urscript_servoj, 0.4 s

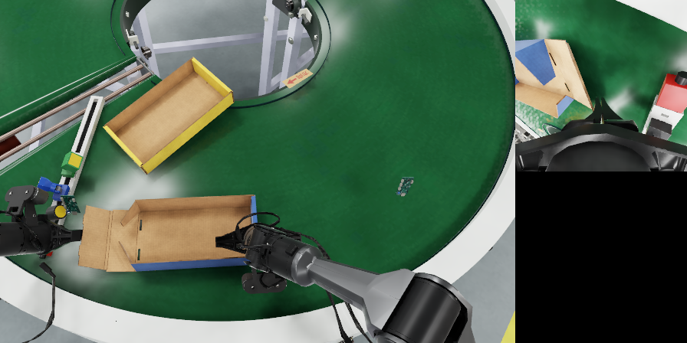R joints 49 105 -61 -29 36 -110, 293 -44 31, 42 2 -91, 5 -100 0, 8. L joints 29 95 -44 -49 54 67, 291 315 49, 34 -51 -79, 17 86 -48, 0. Camera -2 2 850, 48 -6 -88, -2 -100 5
servoj([0.8570, 1.8316, -1.0602, -0.5137, 0.6369, -1.9249]) # right
rq_move(229) # right
servoj([0.5030, 1.6538, -0.7680, -0.8503, 0.9398, 1.1739]) # left
rq_move(255) # left

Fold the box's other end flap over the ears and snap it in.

servoj([0.8625, 1.8232, -1.0414, -0.5133, 0.6651, -1.9316]) # right
rq_move(255) # right
servoj([0.5036, 1.6765, -0.7571, -0.8548, 0.9475, 1.1849]) # left
